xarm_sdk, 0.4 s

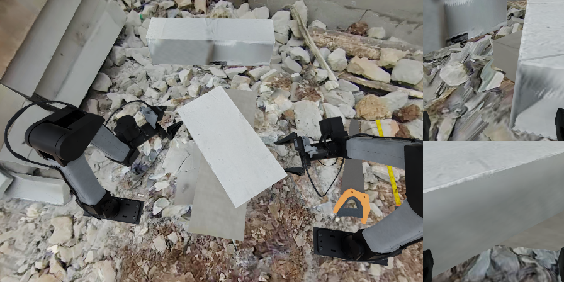R 258 -173 141, -17 93 -32, 98 17 -2, 97. L 373 251 144, 76 -59 -26, -61 -79 3, 98. Camera 52 -3 831, 32 11 -94, 14 -99 -7
right.set_servo_cartesian([257.5, -173.4, 140.8, -176.6, -71.0, 96.8])
right.set_gripper_position(844)
left.set_servo_cartesian([372.8, 251.1, 143.8, 174.5, -74.9, -32.0])
left.set_gripper_position(844)

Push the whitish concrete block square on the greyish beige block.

right.set_servo_cartesian([233.6, -169.5, 140.1, -172.0, -71.9, 91.2])
right.set_gripper_position(850)
left.set_servo_cartesian([401.2, 242.0, 142.0, 171.9, -78.1, -35.5])
left.set_gripper_position(850)
